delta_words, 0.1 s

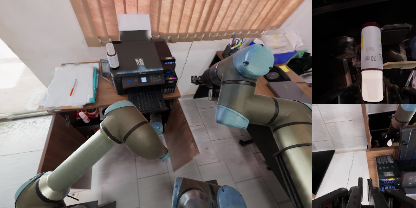R 230 423 415, -2 82 57, -100 0 -3, 10. L 48 860 580, -3 43 90, -100 0 -3, 34. Camera 988, 6 83 56, 100 -7 0

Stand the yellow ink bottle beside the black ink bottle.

R right 0 close 1 L left 1 up 16 near 60 tipaway 0 close 34
